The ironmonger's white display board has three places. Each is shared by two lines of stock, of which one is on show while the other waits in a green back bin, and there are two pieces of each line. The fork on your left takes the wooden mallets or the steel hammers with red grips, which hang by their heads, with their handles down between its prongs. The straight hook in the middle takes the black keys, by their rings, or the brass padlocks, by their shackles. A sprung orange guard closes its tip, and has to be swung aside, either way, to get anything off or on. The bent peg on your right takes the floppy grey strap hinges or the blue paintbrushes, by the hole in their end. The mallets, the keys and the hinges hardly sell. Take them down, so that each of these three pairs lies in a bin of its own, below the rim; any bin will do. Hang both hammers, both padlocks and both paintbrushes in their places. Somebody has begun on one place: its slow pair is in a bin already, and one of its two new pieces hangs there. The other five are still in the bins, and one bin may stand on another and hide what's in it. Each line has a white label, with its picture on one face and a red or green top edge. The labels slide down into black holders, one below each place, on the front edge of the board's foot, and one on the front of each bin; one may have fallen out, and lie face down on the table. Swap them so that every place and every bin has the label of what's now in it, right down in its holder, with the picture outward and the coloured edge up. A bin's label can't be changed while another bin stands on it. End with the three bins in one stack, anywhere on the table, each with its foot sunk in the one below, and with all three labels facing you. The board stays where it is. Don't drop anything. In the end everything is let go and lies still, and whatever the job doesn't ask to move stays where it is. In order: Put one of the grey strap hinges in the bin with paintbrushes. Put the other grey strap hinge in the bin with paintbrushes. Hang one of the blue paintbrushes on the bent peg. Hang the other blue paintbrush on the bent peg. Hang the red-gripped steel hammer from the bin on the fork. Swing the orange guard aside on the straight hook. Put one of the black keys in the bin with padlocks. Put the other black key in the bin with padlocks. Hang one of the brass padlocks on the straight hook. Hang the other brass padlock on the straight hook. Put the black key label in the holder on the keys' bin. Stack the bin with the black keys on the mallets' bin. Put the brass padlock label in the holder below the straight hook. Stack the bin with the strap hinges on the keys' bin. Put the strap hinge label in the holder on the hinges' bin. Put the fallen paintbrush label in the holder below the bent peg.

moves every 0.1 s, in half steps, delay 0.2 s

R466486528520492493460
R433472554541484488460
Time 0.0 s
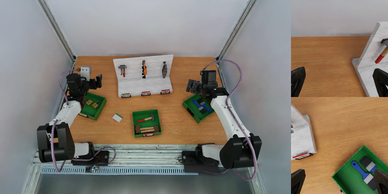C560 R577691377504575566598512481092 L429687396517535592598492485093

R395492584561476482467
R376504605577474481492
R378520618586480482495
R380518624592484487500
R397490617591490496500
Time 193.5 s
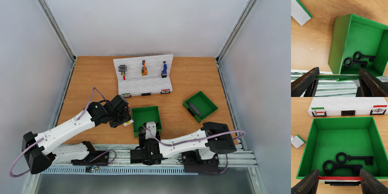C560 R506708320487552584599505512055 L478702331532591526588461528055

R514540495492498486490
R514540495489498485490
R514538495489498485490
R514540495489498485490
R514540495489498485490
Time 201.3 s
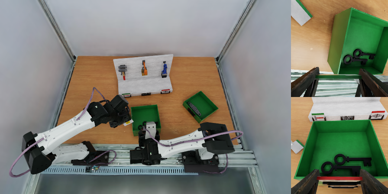C560 R506708321488547587599505511055 L478701331532591526588461528055

R504470492
R499472491495498504490
R499472491495498504490
R499474491495498504490
R496474491495498506490
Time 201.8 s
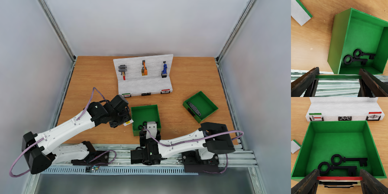C560 R507707322490547587599502511055 L478701331532591526588461528055

R493474490496498508490
R491476491496498508490
R493486493496498505490
R496498495
R498504497
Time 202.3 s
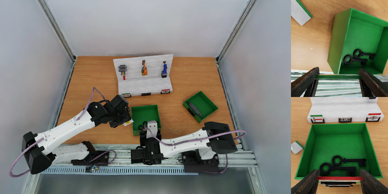C560 R507704321489548587599504511055 L478701331532591526588461528055

R499504498
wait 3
R500506503502500496490
R499512506502500493490
R498516507503500490490
R497520510502500489490
R495522511502500489490
R495520511501500492490
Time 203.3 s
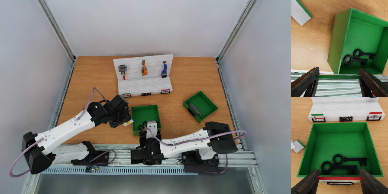C560 R507704320488549586599503511055 L478701331532591526588461528055

R496516508
R496514508
R499512508
R499512508
R500512510
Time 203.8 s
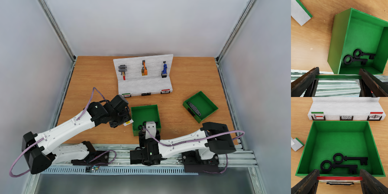C560 R506705320489549586599501512055 L478701331532591526588461528055

R499512508
R500512507
R501508504
R501504502
R503502500
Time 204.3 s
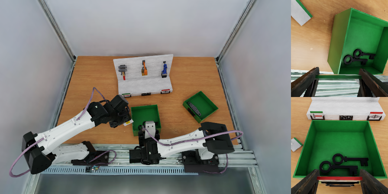C560 R506707321490549586599500512055 L478701331532591526588461528055

R504502499
R504502499
R504502499
R504502499
R504502499
R504502499
R504502499
R504502499
R502510499500500497490
R499516498500500493490
R500520500500500497490
R501522502
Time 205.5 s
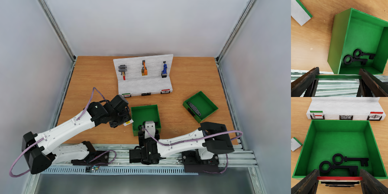C560 R506707321490549586599499512055 L478701331532591526588461528055

R501520504501502504490
R500514503500502507490
R497514502
R497516502
R497514502501500502490
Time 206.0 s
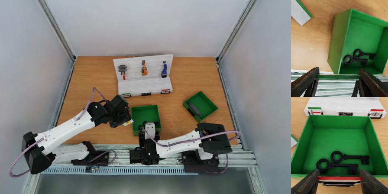C560 R507711321491549586599498512055 L478701331532591526588461528055

R497510502
R497506502
R497504502
R497504502
R497504502
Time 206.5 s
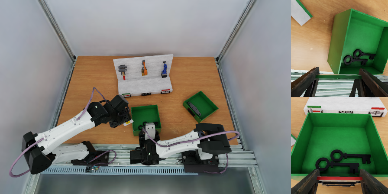C560 R507712322490549587599498512055 L478701331532591526588461528055

R497504502
R497504502
R498504501
hold
hold
hold
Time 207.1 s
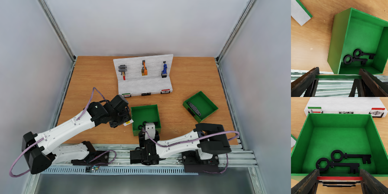C560 R506712322490548587599499512055 L478701331532591526588461528055

R500502500497500500521 L478488534509500506490
R500502500497500500521 L454474566518502514490
R500502500497500500520 L432466611529504523490
L422464638537508535490
R504484482 L434488654540514545490
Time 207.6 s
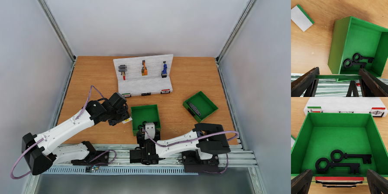C560 R506713322490548587599499511074 L475699336531590531587461529055

R507472465499496498500 L451506664545518551490
R509460454 L495528667548518552490
R507446448 L530542666551516550490
R549438455490516510500 L574552649548512542490
R598438461480534517500 L605554631546508536490
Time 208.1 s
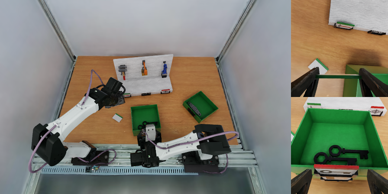C560 R507712319490550586599496513074 L466701362509587548596479519055

R651454489470550520500 L631548605540504525490
R678462514465560523500 L638544588537500517490
R693482540464562521500 L633538567531494509490
R695502551462562515500 L624536551526492506490
R683514555462558515500 L597528541520490503490
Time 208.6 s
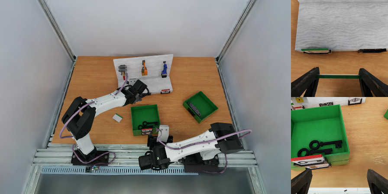C560 R525706315501562579600507494074 L488717380497579561600498508055

R670520554462552515500 L574522537516490501490
R662524556462544513500 L535512541511490502490
R648526558462536513500 L505508548510490503490
R636530562462528513500 L489506545505492504490
R625530570462520513500 L481508546505492504490
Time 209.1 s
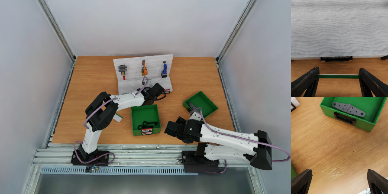C560 R563709328524579556583514445074 L507722386496574568600498508055

R610532576465510516500 L481508539504494505490
R598530584470504520500 L486508528504496505490
R576516588480498520500 L490506517504498505490
R562494596496500518500 L492506516
R546480587507498512500 L492506516
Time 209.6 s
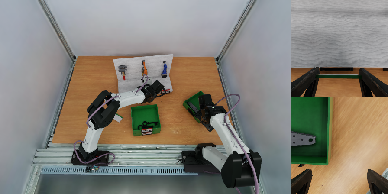C560 R594719336530594518557498418074 L506723390494573568599498511055

R541474574509502509500 L491506514
R535476559508502504500 L492504513
R529478550507504502500 L493502510
R517476540508502501500 L496498508
R509472533510500500500 L498498504
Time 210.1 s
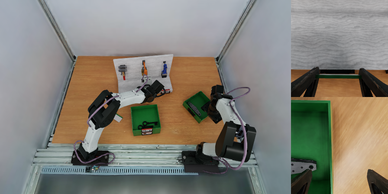C560 R603722345523597510554496416074 L506724392493572569599499511055

R506470528512500499500
R504470526513500498500
R504470526513500498500
R504470526513500498500
R505472524510500497500
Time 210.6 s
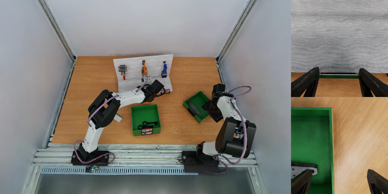C560 R604723346522597509554495416074 L505723393493572569599499511055

R502480516509500499500
R500488507
R500496500
hold
hold
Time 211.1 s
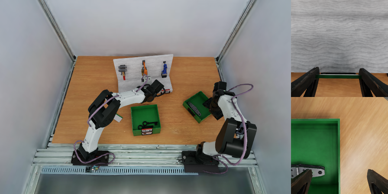C560 R605719350522597513554499416075 L505723393493572569599499511055

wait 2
L499508498
L499512498497500502490
L498518497
L498524497496500505490
L498520497
L499514498
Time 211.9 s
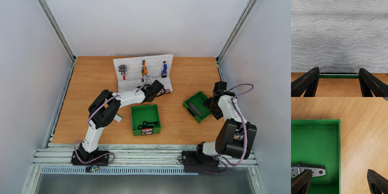C560 R605719350522596514554500416075 L505724393492572569599500511055

L500508497
L500504497
L499504498
L499504498
L500504497
L499504498
L499504498
L500504497
L500504497
L500504497
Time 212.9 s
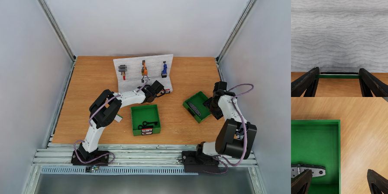C560 R605719350522596514554500416075 L505726392491572569599501511055

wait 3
L502506499
L500512500499500498490
L500516500
L501518502
L498522501
L498528501
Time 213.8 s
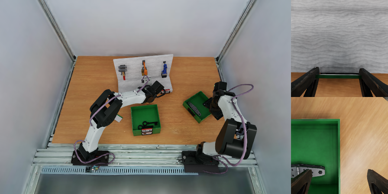C560 R605719350522596514554500416075 L505727393491572569599502512055

L498528501
L497522500
L497514500
L497510500
L497510500
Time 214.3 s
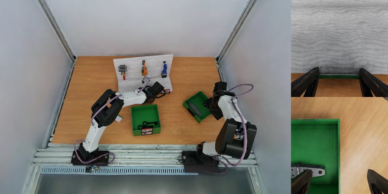C560 R605719350522596514554500416075 L505729393490572568599502512055

L497510500
L497510500
L497508500
L499504498
hold
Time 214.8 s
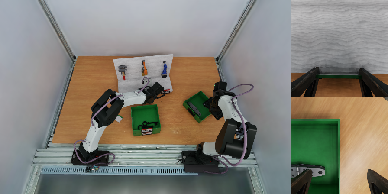C560 R605719350522596514554500416075 L505730393491572569599502512055

hold
hold
hold
R507522512504498499460 L499500498502500499522
R513544525508494497460 L500500500502500499522
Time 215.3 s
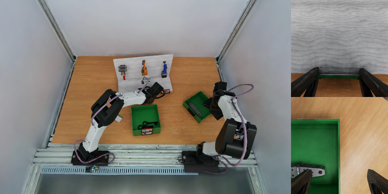C560 R605719350522596514554500416075 L505730393491572568599501512055

R513558521506496498466 L500500500500500500521
R507558517503498500492 L502492503
R504544512503498500495 L505482494
R503536510502498499500 L508472487
R499522506 L507462480
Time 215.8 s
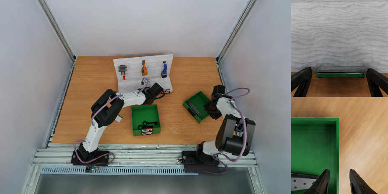C560 R606728350522597514555499417028 L504732392491573568599501512075

R500514503500500500500 L508452474
R500506503 L507442473
R501502504 L510430470
L509436479505500496500
L507448485
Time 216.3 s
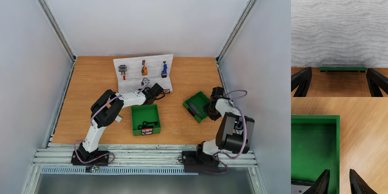C560 R606731350522596514555500417028 L504730390490574567599503511075

L503462490
L502468493
L504466495505498496500
L504466495505498496500
L505466496505498496500
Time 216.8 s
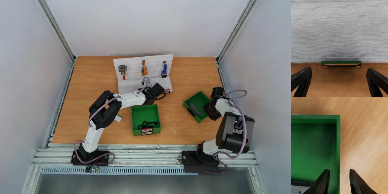C560 R606732350522597514555500417028 L505727388491574567599503510075

L506472498505498496500
L504482502
L502492503
L501498504
L502498503
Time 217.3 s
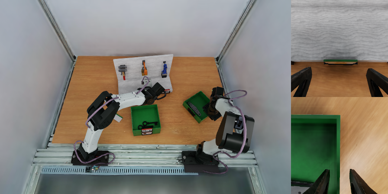C560 R606732350522597514555499417028 L505723387491573568599501511075

L502500503
hold
hold
hold
hold
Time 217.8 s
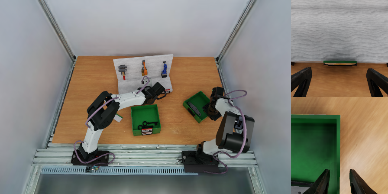C560 R606732350522597514555499417028 L505723388491573568599501512075

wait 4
R500498503500500500471 L480486490498502504500
R500498503500500500471 L459468478496502505500
R501498502500500500485 L446460470495502506500
L428452459491504509500
L418456456488506511500
L410470451483508515500
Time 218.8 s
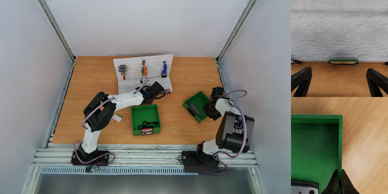C560 R606732350522597514555500417003 L503717386492572569599500512075

R500486503 L404484449477510519500
R498476504502498499497 L402490447474514522500
R496466505 L402496447470516524500
R481446504504492499497 L398506445466518525500
R465426506507486500497 L396512442463522524500
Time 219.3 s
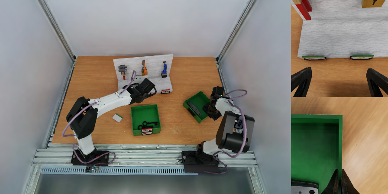C560 R606731350521597513555499417003 L489706380491574567600504509075

R453414510510482500497 L400520441462522525500
R441402514514480499497 L408528441460524524500
R437402511514478499497 L419532443459526522500
R431406508513478501497 L423540442458526521500
R450428502511486502497 L441540449463522517500
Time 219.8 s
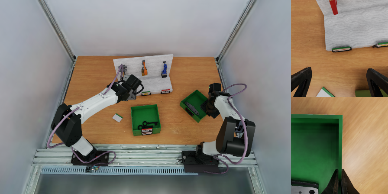C560 R599722350520597513564497423003 L473701374489581558599514500075

R448430500511486502497 L446542450463522514500
R444428501511484502497 L450544448462524513500
R428418503511478502497 L442548444459524512500
R441426508515484504497 L451542449465520510500
R441430504515486504497 L458544449464522509500
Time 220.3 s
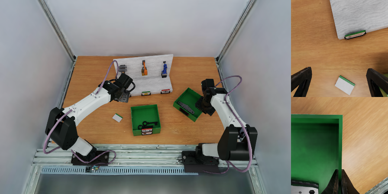C560 R588712349518597514575496434003 L463703369488588547597520488075

R439434498514484505497 L461548447463524507500
R424428498512478503497 L456554443460526507500
R437436501515482507497 L463548445466520505500
R437440501515484507497 L470548445464522501500
R433448499512482506497 L476550443464524499500
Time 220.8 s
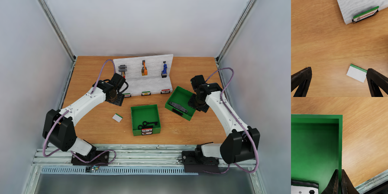C560 R575703349516597518585496447003 L455707364487593535594522476075

R418444500512478506497 L472556438460524499500
R429450505511480509497 L476552443464520499500
R429460505510482507497 L482552441465522496500
R425466503507480507497 L486554441465522493500
R410466501509474509497 L486562433461524491500
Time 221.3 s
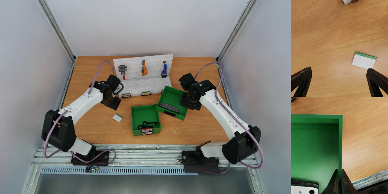C560 R563696348512597523592498461003 L451712359489596524591519464075

R395470502510470510497 L491560437463522490500
R398474503511470512497 L496554441466520490500
R398478503510470510497 L499552444467518489500
R398486505509470513497 L501550447469516491500
R394492508511470515497 L501548450471514491500
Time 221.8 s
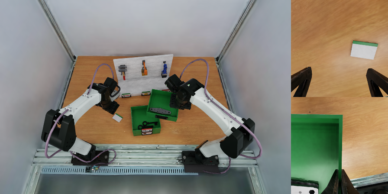C560 R547694347508597524598497481003 L449717354494599514587512453075

R393496509511468515497 L501546454471512491500
R417488511512476516497 L501542457475508493500
R416488514513478518497 L499538464476506495500
R422488512511480519497 L500534466479504495500
R419490512511478519497 L499532468482504496500
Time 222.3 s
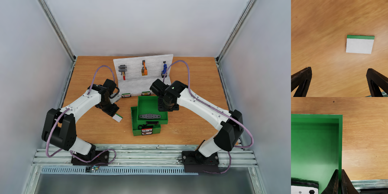C560 R533698345505597523600495499003 L449720351497600508585507447075

R425490513511480519497 L499530468482502496500
R439494512511484519497 L499530468482502496500
R449494512511490519497 L498526474483502497500
R457498512511492519497 L500516483489502498500
R461504508507492517497 L500506490
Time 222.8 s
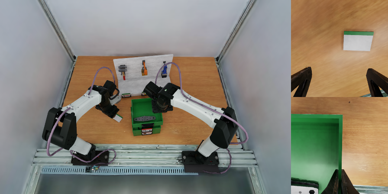C560 R525701346502597524600496508003 L449723348498600503584503446075

R469506505505494514497 L501500494
R476510500504494512497
R477512499504496512497
R479514498504496512497
R477512499504496512497
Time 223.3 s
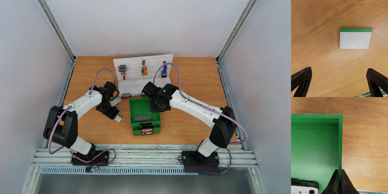C560 R522702347499596527599498510003 L450725347499600499584500445075

R478506501505496514497
R477500502505496514497
R478498501505496514497
R478494501504496512497
R480494500504496512497
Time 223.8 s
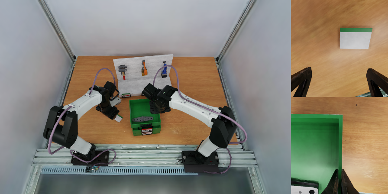C560 R522705347499596526599498510003 L450725347499600499584500445075

R480494500504496512497
R482494499504496512497
R486492498504498509497
R492488499503498508497
R496486501504500505497
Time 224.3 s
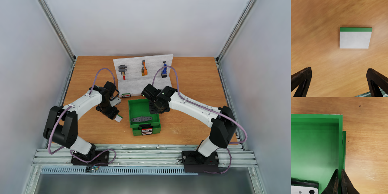C560 R520706347497596527599500512003 L450725347499600499584500445075

R500486503
R501490502
R501494502
R501496502
hold
